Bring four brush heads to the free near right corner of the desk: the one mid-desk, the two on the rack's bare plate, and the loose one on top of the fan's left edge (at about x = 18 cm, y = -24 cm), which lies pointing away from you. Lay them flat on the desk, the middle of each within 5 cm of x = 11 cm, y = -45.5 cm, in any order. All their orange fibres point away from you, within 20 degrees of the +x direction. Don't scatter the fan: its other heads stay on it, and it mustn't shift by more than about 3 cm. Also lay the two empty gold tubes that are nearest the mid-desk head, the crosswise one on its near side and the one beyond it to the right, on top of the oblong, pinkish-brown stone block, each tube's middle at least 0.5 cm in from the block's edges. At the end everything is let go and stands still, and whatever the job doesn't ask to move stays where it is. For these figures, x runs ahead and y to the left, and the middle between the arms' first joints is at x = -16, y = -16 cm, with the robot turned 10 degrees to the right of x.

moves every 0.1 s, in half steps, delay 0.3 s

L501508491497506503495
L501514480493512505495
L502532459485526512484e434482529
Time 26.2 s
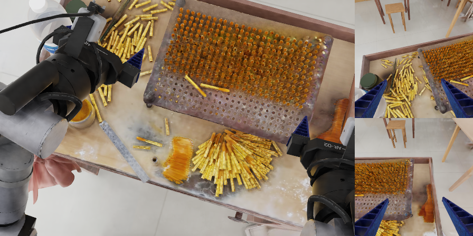C578 R572701292520558579597500476104e542696191 L473699335543555571585500448103e420697240

L502546442479538518486e419474540
L500562425476548528475
L506566417475554530482
L508566416478554534473
L508564416483554536481
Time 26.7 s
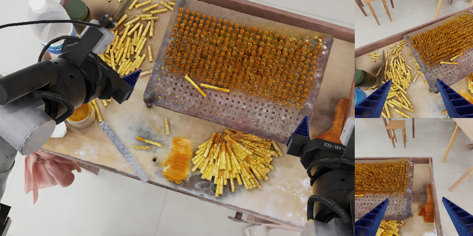C578 R572701292520558579597500476104e542696191 L475707324552568552571500430083e409693246

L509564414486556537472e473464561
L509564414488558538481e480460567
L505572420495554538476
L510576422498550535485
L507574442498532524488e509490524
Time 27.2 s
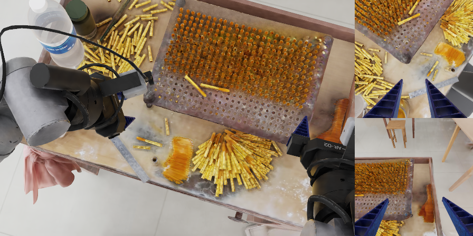C578 R572701292520558579597500476104e542696191 L477724302543589514528502404039e403687257

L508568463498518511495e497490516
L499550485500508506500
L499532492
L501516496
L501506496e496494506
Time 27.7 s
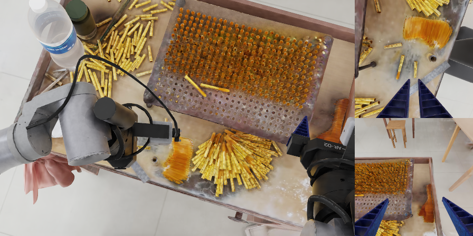C578 R572701292520558579597500476104e542696191 L478741288525597502497503400017e404684264

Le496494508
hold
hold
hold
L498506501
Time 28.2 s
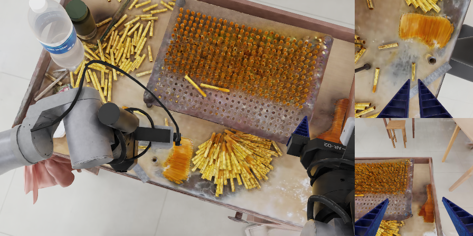C578 R572701292520558579597500476104e542696191 L478744287525597502497503400017e403683264

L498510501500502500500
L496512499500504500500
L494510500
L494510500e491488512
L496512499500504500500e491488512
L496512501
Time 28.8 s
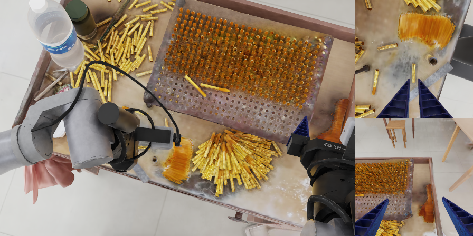C578 R572701292520558579597500476104e542696191 L478746287525597502495503400017e403683264

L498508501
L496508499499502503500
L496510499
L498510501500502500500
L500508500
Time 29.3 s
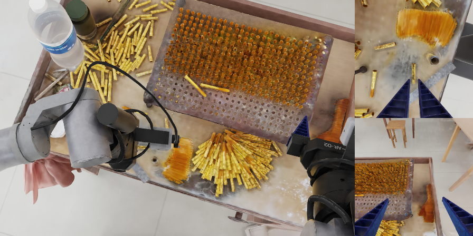C578 R572701292520558579597500476104e542696191 L478748287525597501493503400017e402682265

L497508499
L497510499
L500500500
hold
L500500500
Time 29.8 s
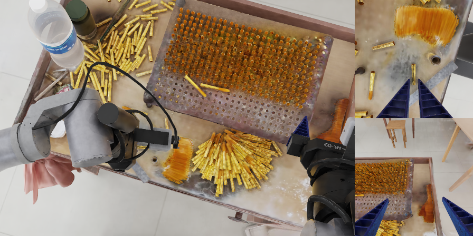C578 R572701292520558579597500476104e542696191 L478749288525597501491503400017e402682265

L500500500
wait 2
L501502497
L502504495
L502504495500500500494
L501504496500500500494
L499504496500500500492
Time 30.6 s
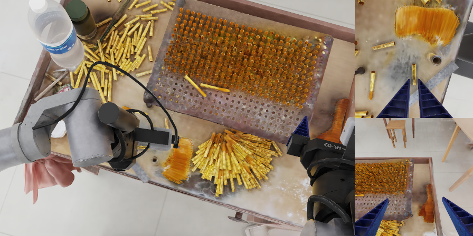C578 R572701292520558579597500476104e542696191 L478749288525597501492503400017e402682265

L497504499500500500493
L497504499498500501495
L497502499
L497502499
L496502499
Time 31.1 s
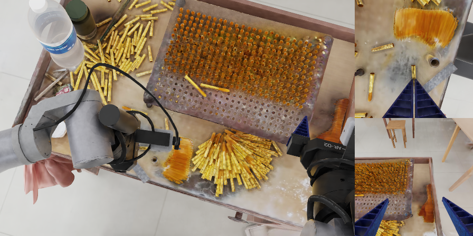C578 R572701292520558579597500476104e542696191 L478749287525597501491503400005e402682265

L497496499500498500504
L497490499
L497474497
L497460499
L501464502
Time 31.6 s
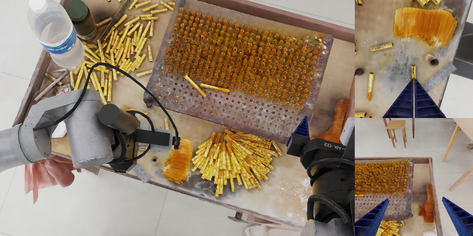C578 R572701292520558579597500476104e542696191 L478749287525597501492503400004e402682265

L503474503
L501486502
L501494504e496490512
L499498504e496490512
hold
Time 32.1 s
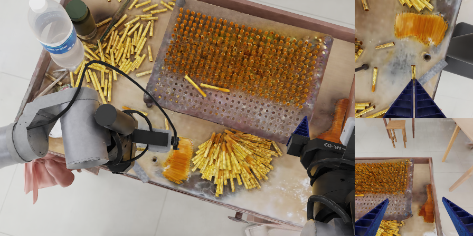C578 R572701292520558579597500476104e542696191 L478743286525597500492503400004e401681267

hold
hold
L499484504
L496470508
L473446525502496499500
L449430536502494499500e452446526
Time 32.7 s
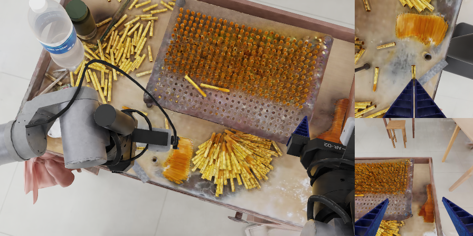C578 R572701292520558579597500476104e542696191 L477742286525597501492503400004e400679268

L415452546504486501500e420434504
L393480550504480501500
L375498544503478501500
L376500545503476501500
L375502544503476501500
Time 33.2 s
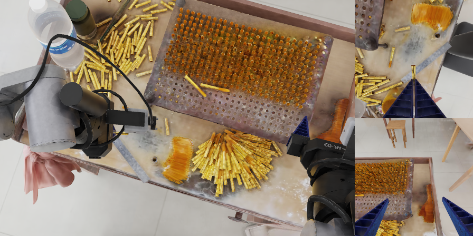C578 R572701292520558579597500476104e542696191 L465731293525597503499504400004e390669270

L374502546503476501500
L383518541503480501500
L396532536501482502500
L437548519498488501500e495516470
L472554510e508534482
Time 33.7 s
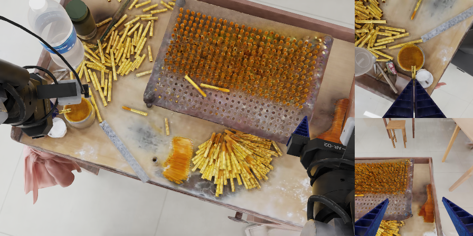C578 R572701292520558579597500476104e542696191 L434731305524597510518506402004e371655257

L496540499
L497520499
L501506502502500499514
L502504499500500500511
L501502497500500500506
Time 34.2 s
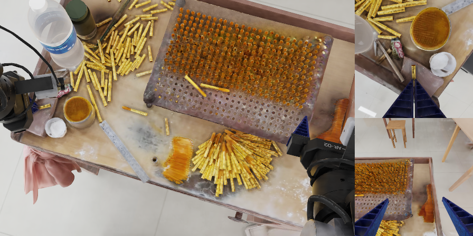C578 R572701292520558579597500476104e542696191 L423741308523597512525506403004e369657251

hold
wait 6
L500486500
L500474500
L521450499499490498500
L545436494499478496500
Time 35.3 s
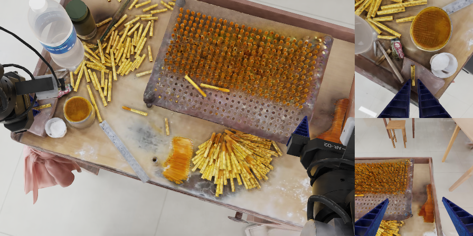C578 R572701292520558579597500476104e542696191 L423741308523597512525506403015e370658251

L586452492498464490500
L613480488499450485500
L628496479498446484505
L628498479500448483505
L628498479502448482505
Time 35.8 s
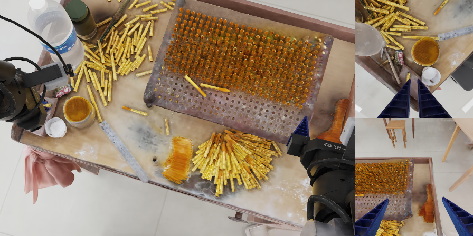C578 R572701292520558579597500476104e542696191 L434731307524596516547503412015e372660254

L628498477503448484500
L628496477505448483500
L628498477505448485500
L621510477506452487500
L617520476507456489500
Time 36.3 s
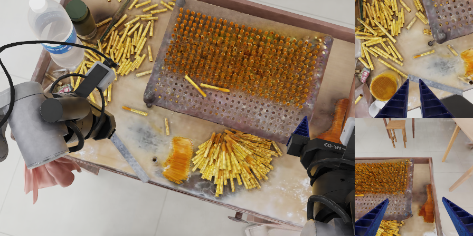C578 R572701292520558579597500476104e542696191 L465731303525591532586494448021e393681257

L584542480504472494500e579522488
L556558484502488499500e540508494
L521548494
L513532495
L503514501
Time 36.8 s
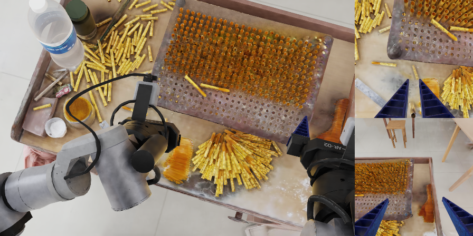C578 R572701292520558579597500476104e542696191 L492737298520587545598486483021e419693254

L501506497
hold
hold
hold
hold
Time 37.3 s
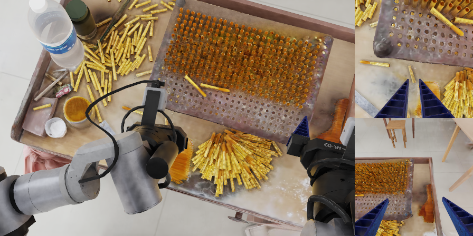C578 R572701292520558579597500476104e542696191 L494742298519587546598487484021e421694253

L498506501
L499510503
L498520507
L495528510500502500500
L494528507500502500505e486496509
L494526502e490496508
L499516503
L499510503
